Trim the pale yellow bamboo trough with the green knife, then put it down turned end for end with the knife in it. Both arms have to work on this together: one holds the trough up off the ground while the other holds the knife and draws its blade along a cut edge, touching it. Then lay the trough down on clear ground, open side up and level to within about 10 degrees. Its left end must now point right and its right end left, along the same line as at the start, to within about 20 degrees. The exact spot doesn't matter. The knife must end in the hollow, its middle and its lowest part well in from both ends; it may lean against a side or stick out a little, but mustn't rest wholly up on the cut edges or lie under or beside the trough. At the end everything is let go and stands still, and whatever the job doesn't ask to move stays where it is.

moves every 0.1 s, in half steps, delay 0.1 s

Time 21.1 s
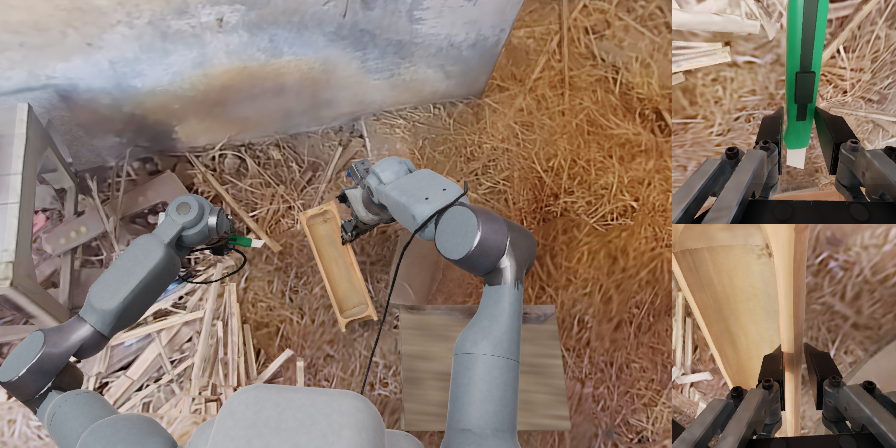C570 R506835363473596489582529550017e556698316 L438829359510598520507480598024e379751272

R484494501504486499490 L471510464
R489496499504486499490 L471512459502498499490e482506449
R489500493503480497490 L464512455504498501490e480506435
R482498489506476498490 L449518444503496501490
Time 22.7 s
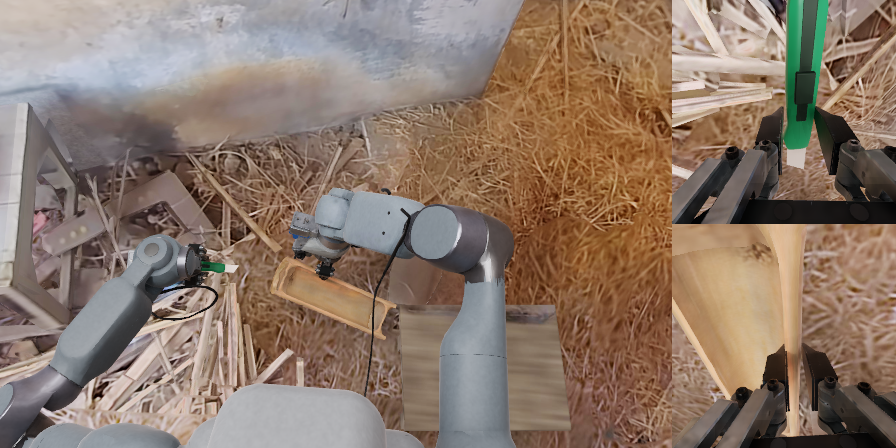C570 R493840342489598486518515597013e548697317 L426833347509597523505476597024e372752253

R493520492501490502490
R494522502502492499490
R495522504502494499490
R494516502501496502490
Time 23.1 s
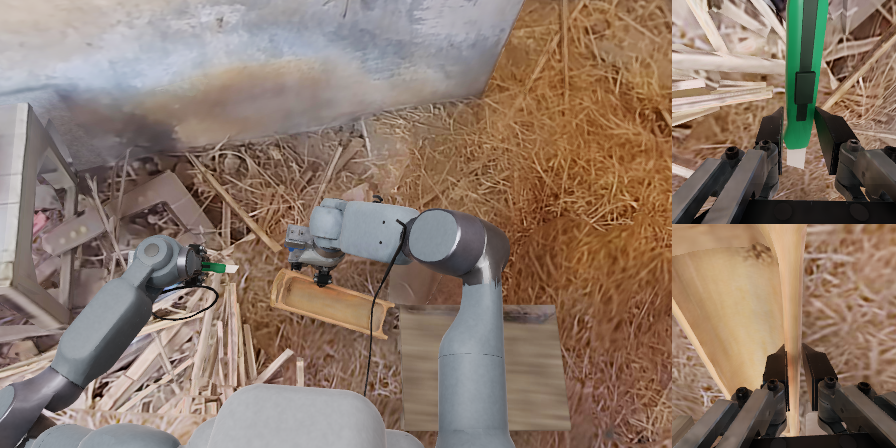C570 R491844340490599486511515598013e548701317 L426833347509597523505476597024e373753253

R496516506503496501490
R498516505502494499490
R497516503
R497514503500496500490
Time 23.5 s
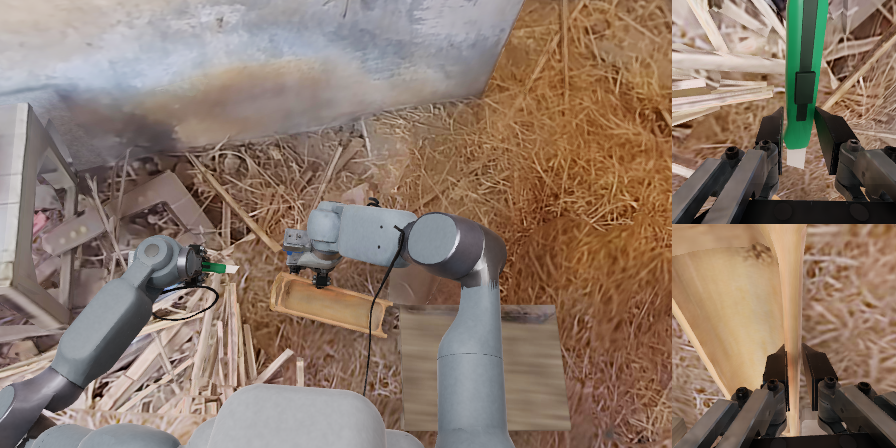C570 R491847340491599486508515599013e548705317 L426833347509597523505476597024e373753252

R499508504
R499502504
R501500504
R502500506
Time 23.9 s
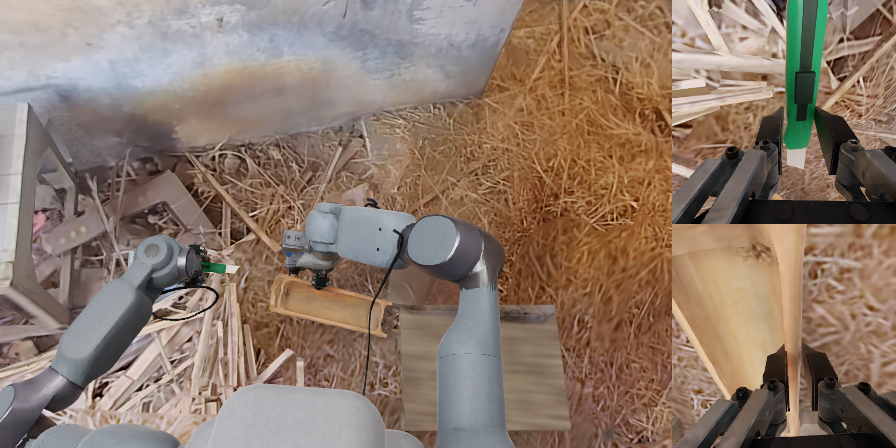C570 R490848340491599486506515599013e548707316 L426833347509597523505476597024e373753252

R502500506
R502500506
R501500504
R501500504
R501500504
R501500504
R501500504
R501500504
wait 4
R500506500
R500512500
R499514496
R499514496
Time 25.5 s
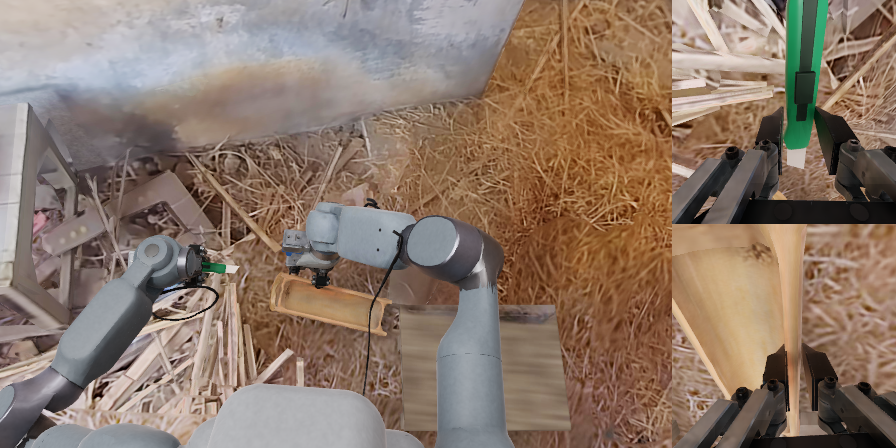C570 R490849340491599486506514599013e548708316 L426833347509597523505476597024e373753252

R497514497
R499512496
R497512497501502502490
R495516498
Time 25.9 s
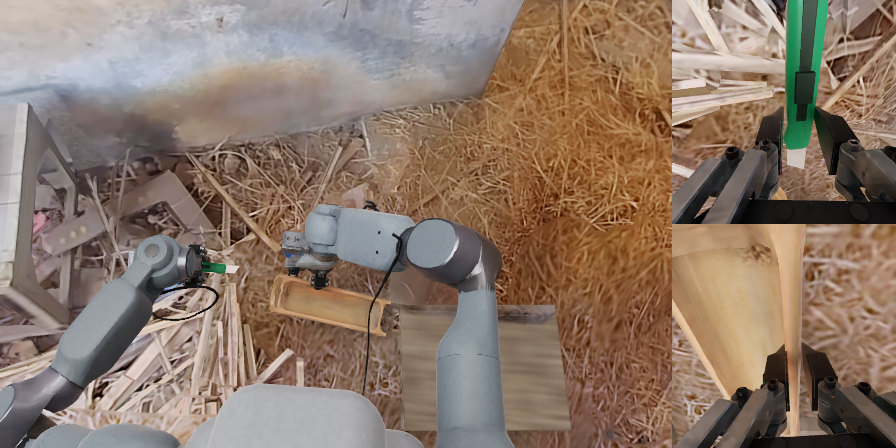C570 R490851341490599487507514599012e548711316 L426833347509597523505476597024e373753252

R496514495
R496514495500502500490e509522495
R494516494e509524495
R494514494501502502490
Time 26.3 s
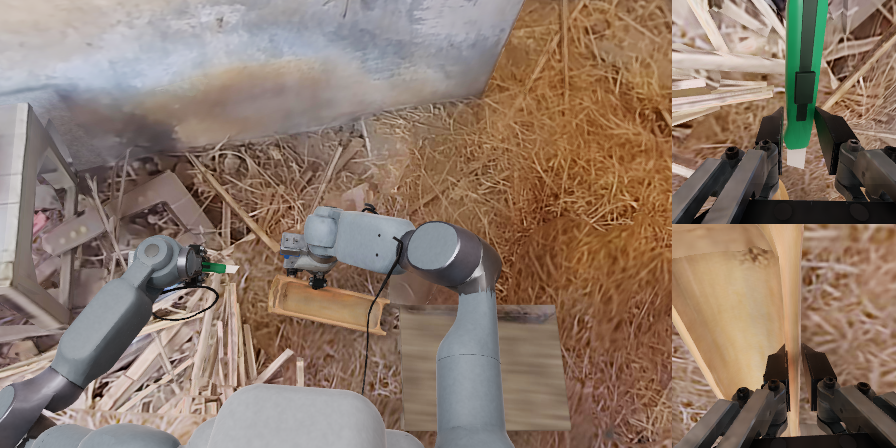C570 R488853341490599488507512599012e549714315 L426833347509597523505476597024e373753252

R496514495
R496514493
R496514493
R494516494501500502490
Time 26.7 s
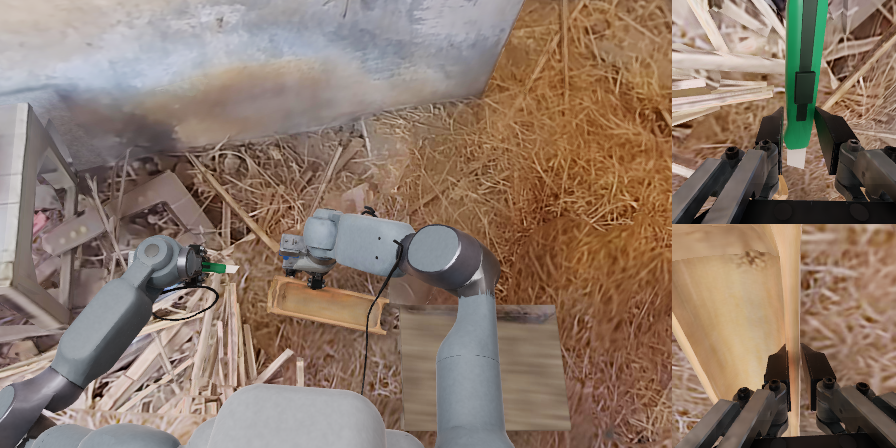C570 R487855342489599489508512599011e549717315 L426833347509597523505476597024e373753252

R494516494
R495514491
R494514494499502503490e504520494
R494518494e506524494
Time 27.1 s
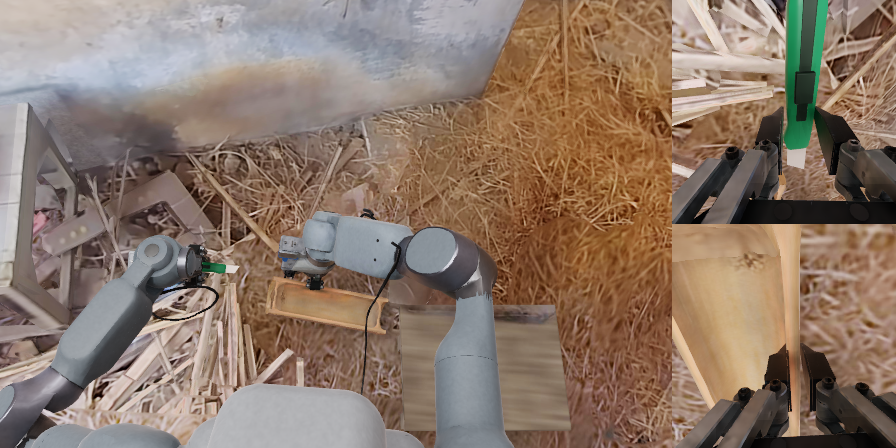C570 R486858342488599490508511599011e548719314 L426833347509597523505476597024e373753252

R494514494
R496514493500502500490
R496516493
R496516493501500502490
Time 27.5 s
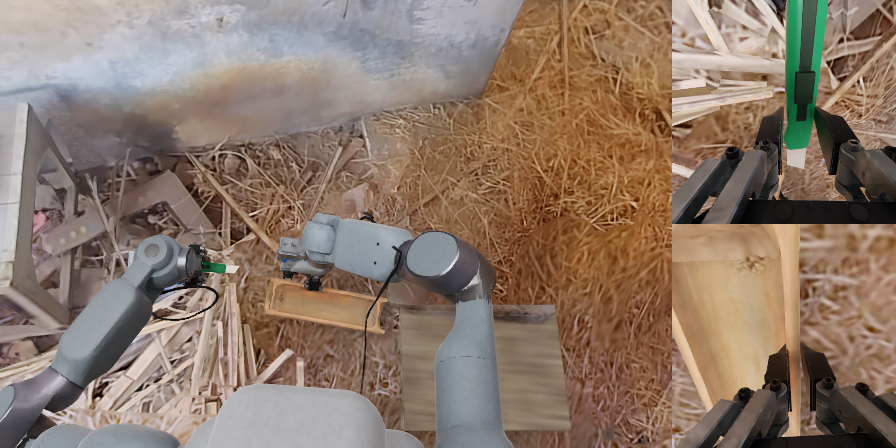C570 R485860342487599491509510599011e549722313 L426833347509597523505476597024e373753252

R496516493
R496516493
R496514495500502500490
R496516495
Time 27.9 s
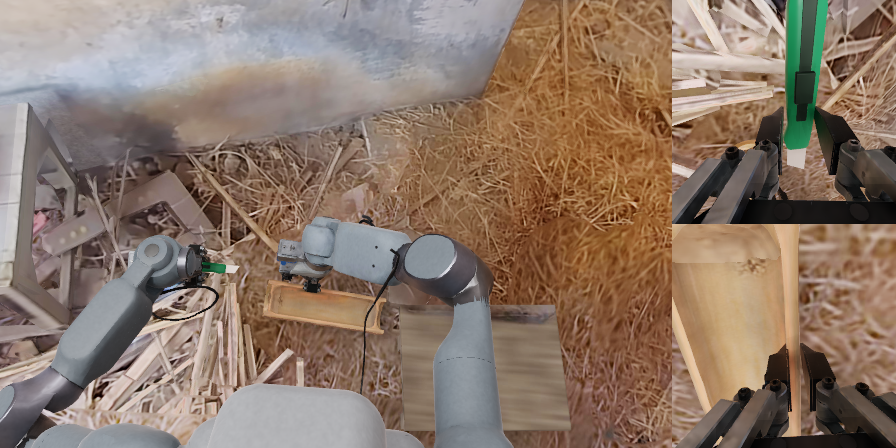C570 R484862342486599492509510599010e548724313 L426833347509597523505476597024e373753252

R496516495501502502490
R496516495
R496516495
R496516495501500502490
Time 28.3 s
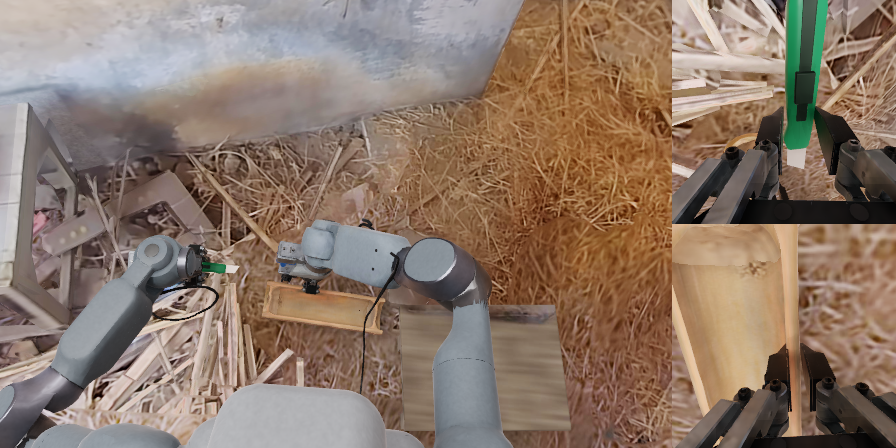C570 R483865342485599493510509599011e548727312 L426833347509597523505476597024e373753252

R496514495
R497516497
R497516497501502502490
R497516497
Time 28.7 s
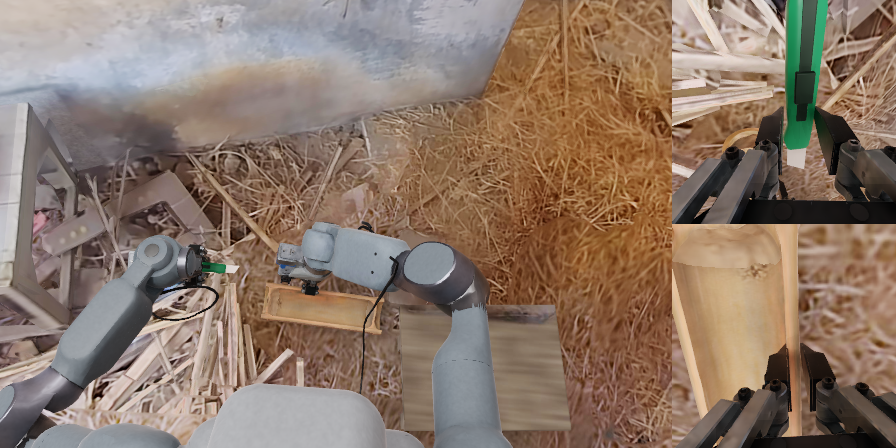C570 R482867342484598494511508599010e548730311 L426833347509597523505476597024e373753252

R499514496
R499516496
R496516495501500502490
R497516497
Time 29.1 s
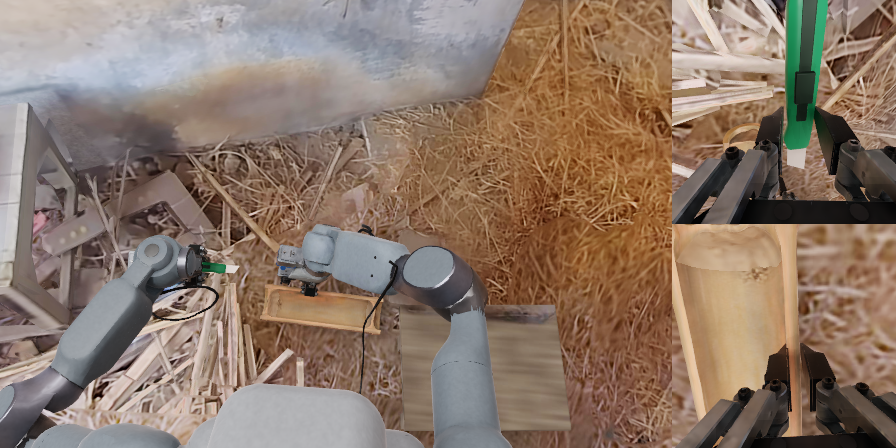C570 R481870342483598494511508599010e548733309 L426833347509597523505476597024e373753252

R497516497
R499514496501502502490
R500500500500500500490
R500500500500500500490
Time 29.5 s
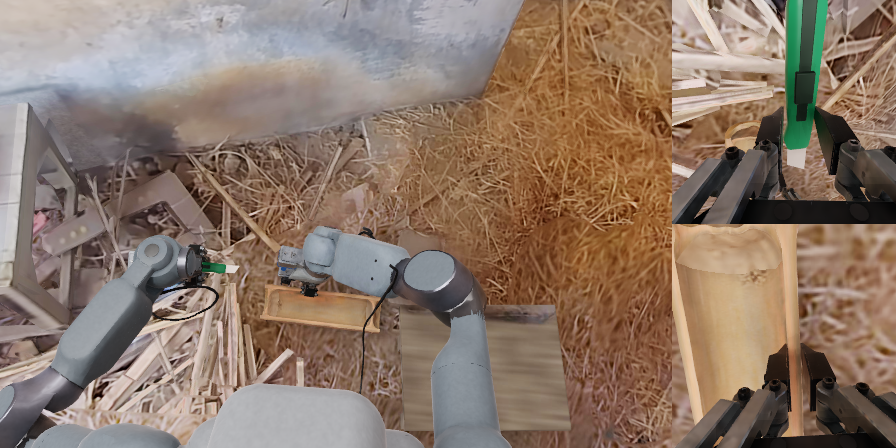C570 R481871343482598495512507599011e548735308 L426833347509597523505476597024e373753252

hold
hold
hold
hold
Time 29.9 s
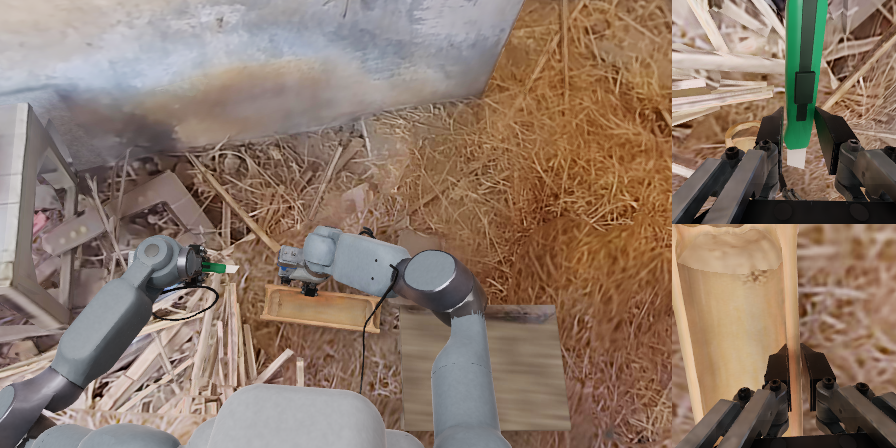C570 R481871343482598495512507599011e548735309 L426833347509597523505476597024e373753252

R500502500500500500514
R500500500500500500511
R500500500500500500515
R500500500500500500508
R503470497500500500507
